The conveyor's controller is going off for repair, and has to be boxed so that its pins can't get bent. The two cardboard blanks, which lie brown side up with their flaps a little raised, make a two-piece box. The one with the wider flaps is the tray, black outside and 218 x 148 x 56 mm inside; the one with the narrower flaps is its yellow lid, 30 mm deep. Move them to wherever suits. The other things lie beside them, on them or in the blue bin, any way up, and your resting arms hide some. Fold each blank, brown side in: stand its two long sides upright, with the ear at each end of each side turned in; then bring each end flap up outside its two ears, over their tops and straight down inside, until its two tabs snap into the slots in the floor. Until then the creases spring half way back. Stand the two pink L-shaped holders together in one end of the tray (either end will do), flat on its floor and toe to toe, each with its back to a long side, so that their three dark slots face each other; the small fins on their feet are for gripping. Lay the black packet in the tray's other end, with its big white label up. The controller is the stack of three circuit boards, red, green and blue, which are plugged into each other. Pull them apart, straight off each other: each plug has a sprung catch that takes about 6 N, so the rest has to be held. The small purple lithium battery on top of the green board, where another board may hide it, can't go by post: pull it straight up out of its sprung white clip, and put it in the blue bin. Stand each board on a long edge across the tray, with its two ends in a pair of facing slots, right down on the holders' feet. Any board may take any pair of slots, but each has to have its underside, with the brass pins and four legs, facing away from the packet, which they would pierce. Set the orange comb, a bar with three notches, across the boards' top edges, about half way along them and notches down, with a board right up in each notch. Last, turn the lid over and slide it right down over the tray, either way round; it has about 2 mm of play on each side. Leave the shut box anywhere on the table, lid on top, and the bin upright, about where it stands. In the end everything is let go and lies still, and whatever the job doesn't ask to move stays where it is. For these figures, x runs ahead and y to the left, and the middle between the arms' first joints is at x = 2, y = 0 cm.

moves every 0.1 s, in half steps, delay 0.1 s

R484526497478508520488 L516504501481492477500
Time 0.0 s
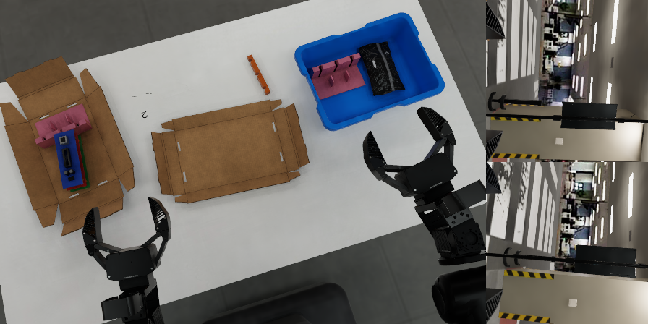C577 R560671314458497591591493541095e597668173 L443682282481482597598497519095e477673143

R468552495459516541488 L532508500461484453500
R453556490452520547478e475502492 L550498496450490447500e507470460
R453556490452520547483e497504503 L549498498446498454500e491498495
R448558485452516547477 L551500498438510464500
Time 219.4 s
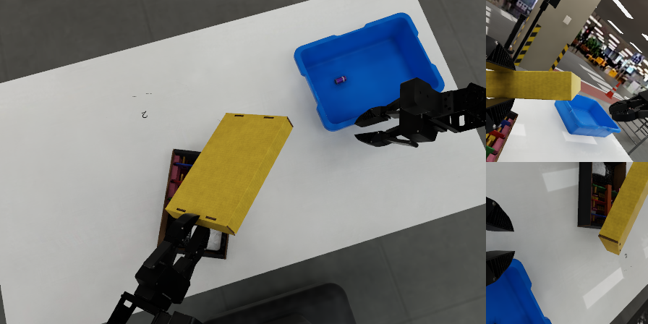C577 R557709316436576506509500600022e641622250 L475702268542519589538585464032e409648152

L479576449536482550490
L482592447530478544490
L479598449525476538490
L481600449519474530490
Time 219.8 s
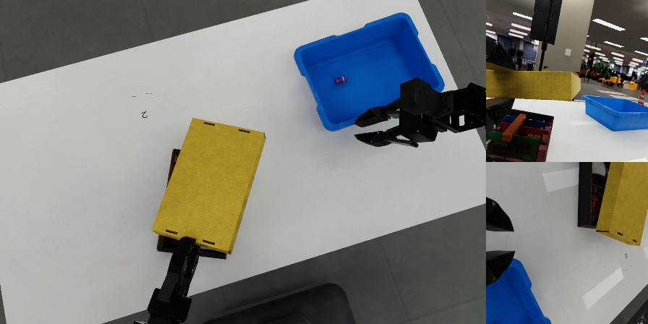C577 R557709316436576506509500600022e641622250 L471715260525508596512599489032e419655146

L481602451517474525490e606564481
L490562473508484513490e568540491
L492526493501494504490
L496500501
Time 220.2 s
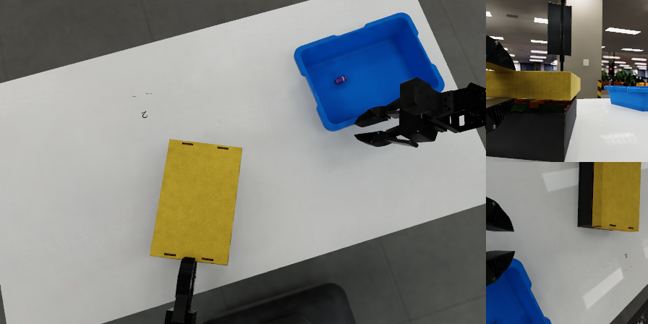C577 R557709316436576506509500600022e641622250 L468730253511501599499600499032e434665142

hold
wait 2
L503500505494500504490
L507500511490500511490
L506496506493500508490
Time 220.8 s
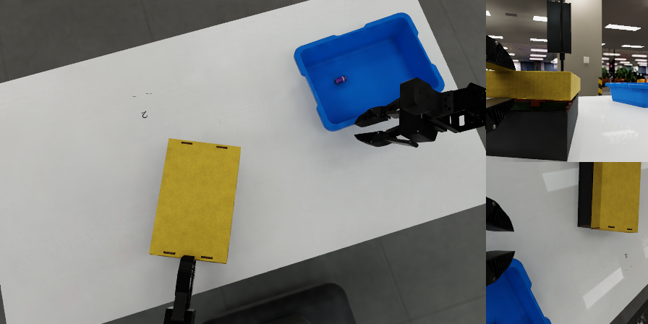C577 R557709316436576506509500600022e641622250 L468730255511505599495600496032e434665142

L503502497496500501490
L497508490494500500490
L497512490497500497490
L496512492
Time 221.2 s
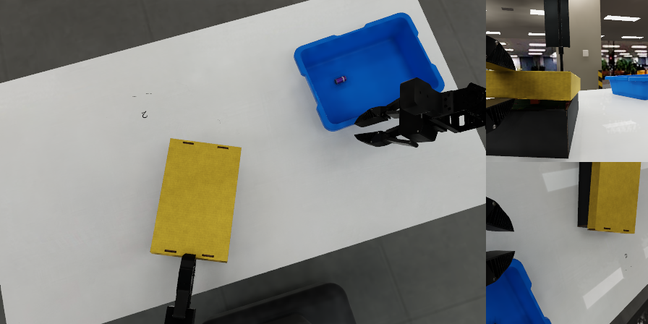C577 R557709316436576506509500600022e641622250 L468731254511507599495600493032e433664142

L497514497502500494490
L498514499504500493490
L498516499
L500516500503498499490
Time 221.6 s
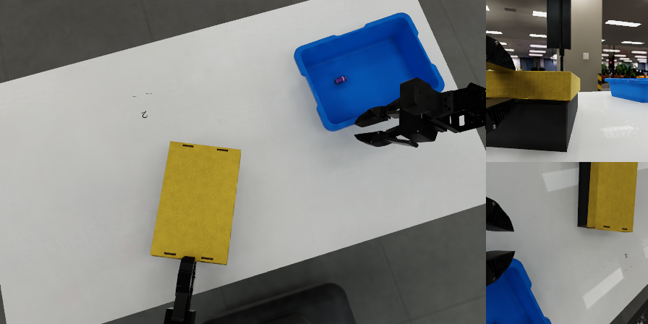C577 R557709316436576506509500600022e641622250 L468733253511505599498600495032e434666143

L502514501504500499490
L502514501
L499516502503500499490
L502514501
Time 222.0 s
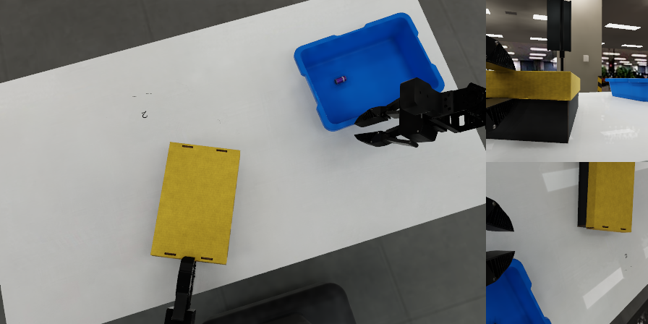C577 R557709316436576506509500600022e641622250 L468736253511502599499600498032e436668145

L502510501
hold
hold
hold
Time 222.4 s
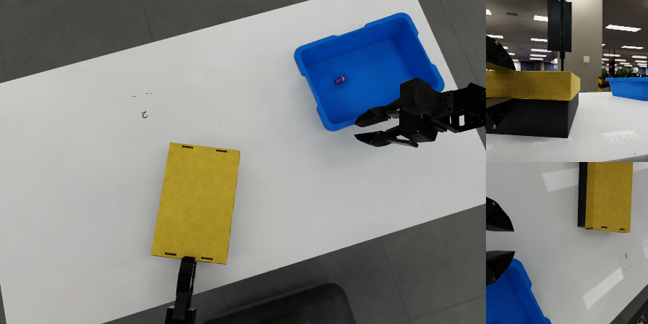C577 R557709316436576506509500600022e641622250 L468738253511502599499600498032e437669145

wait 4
L500504500
L500508500
L500510500
L500510500
L500506500
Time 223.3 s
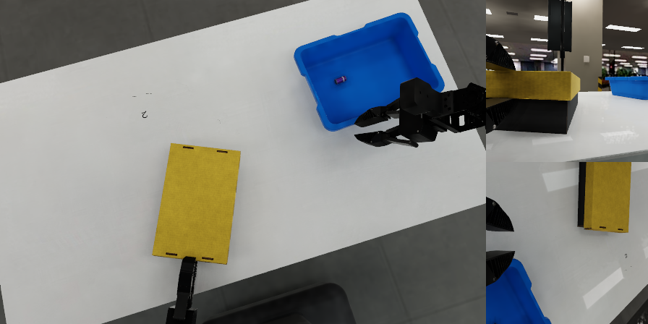C577 R557709316436576506509500600022e641622250 L468739253511502599499600498032e437670146

hold
hold
hold
hold
L500500500502500501509
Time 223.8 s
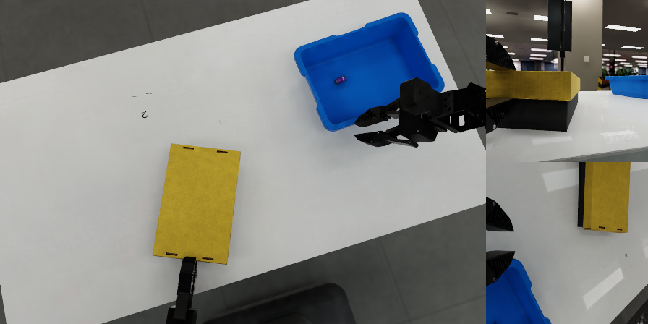C577 R557709316436576506509500600022e641622250 L468740253511502599499600498032e438670146

hold
hold
hold
hold
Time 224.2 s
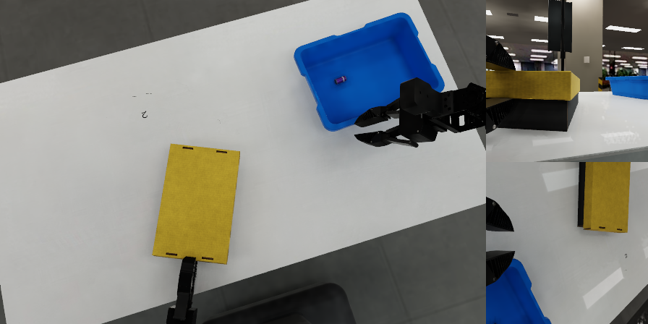C577 R557709316436576506509500600022e641622250 L468740253511501599499600499032e438670146

L500500500500500500514
hold
hold
L500500500500500500494
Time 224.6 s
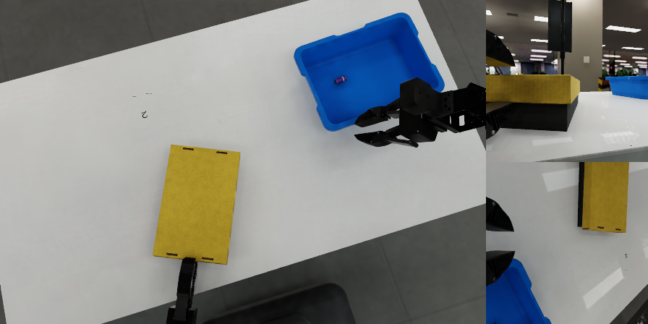C577 R557709316436576506509500600022e641622250 L468740253511501599499600499045e438670146

L500500500500500500491
L500500500500500500493
hold
hold
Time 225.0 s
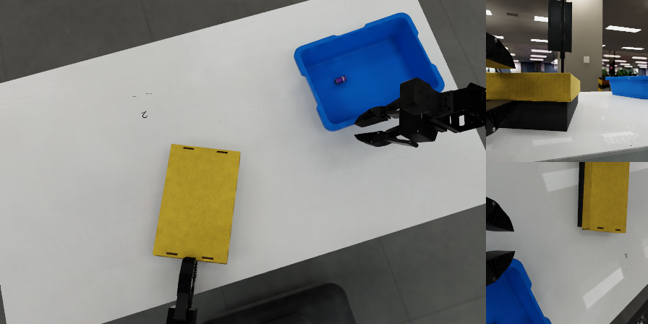C577 R557709316436576506509500600022e641622250 L468740253511501599499600499037e438670146

hold
hold
L500500500500500500505
L500500500500500500505
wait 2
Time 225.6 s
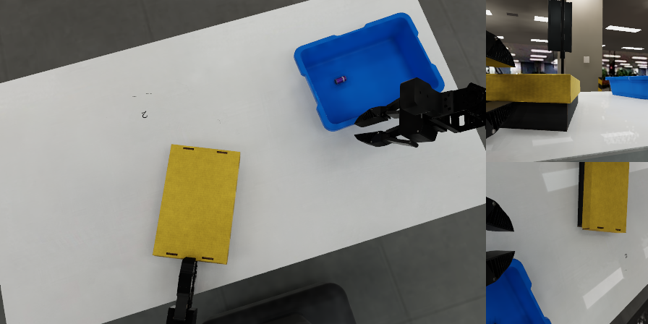C577 R557709316436576506509500600022e641622250 L468740253511501599499600499041e438670146

hold
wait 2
L500500500500500500506
L500500500500500500506
L500500500500500500505
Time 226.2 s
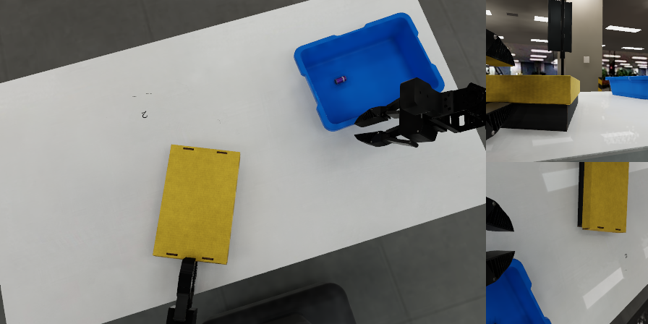C577 R557709316436576506509500600022e641622250 L468740253511501599499600499044e438670146

hold
hold
hold
hold
L499498485
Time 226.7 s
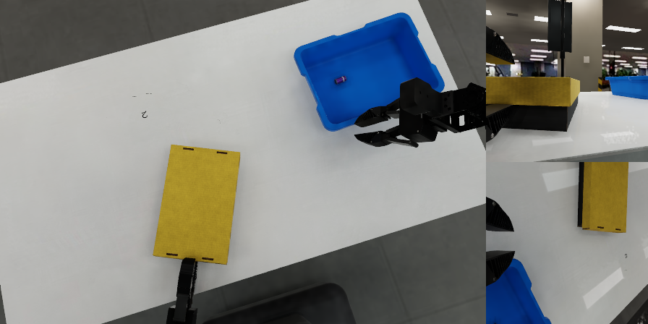C577 R557709316436576506509500600022e641622250 L468740253511501599499600499047e438670146

L498498470
L495486460
L491470463
L493452470
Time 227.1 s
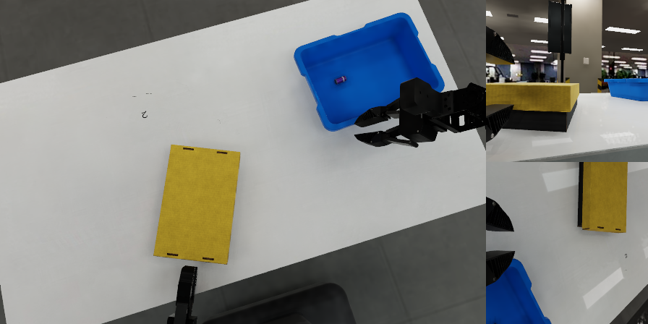C577 R557709316436576506509500600022e641622250 L468736248511501599499600499047e436666142

L494444473
L496438475
L496438475
L497462484
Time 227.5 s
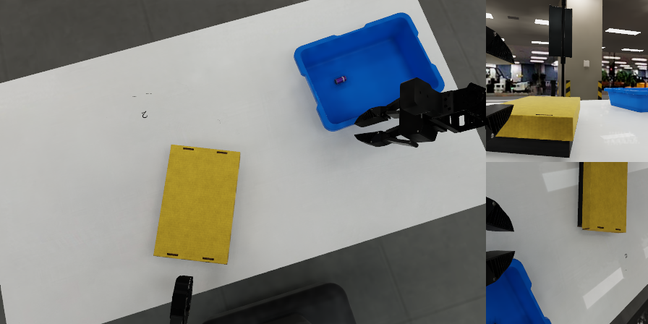C577 R557709316436576506509500600022e641622250 L467724243511501599499600499047e431659137

L499488491
hold
hold
hold
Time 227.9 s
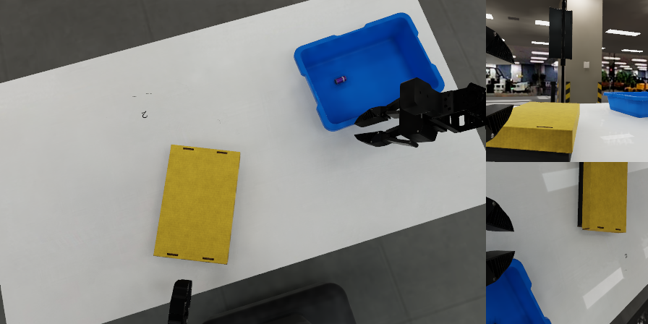C577 R557709316436576506509500600022e641622250 L467722242511501599499600499047e429656136

hold
hold
hold
hold
hold
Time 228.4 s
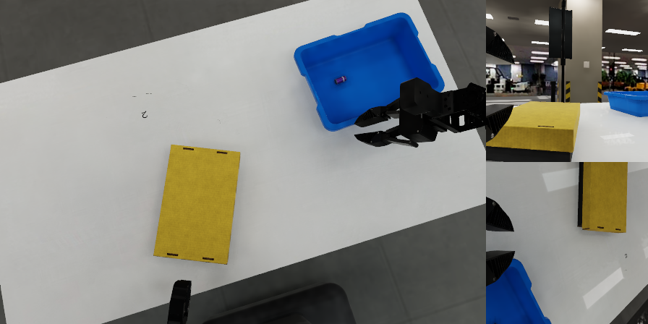C577 R557709316436576506509500600022e641622250 L467722242511501599499600499047e429656136

hold
hold
hold
hold
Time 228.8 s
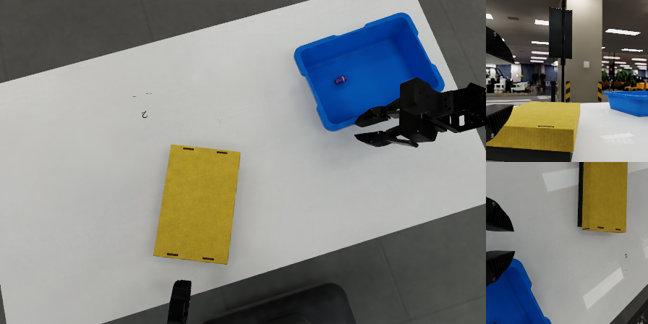C577 R557709316436576506509500600022e641622250 L467722242511501599499600499047e429656136

hold
hold
hold
hold
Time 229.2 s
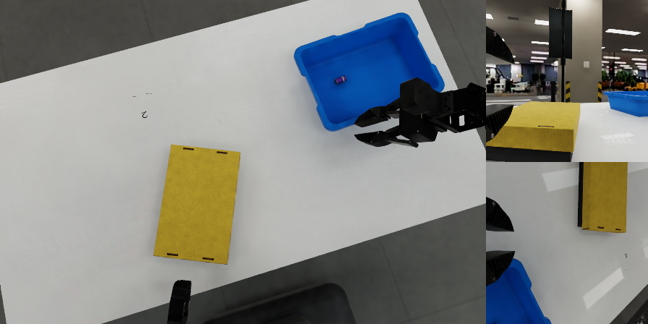C577 R557709316436576506509500600022e641622250 L467722242511501599499600499047e429656136

done
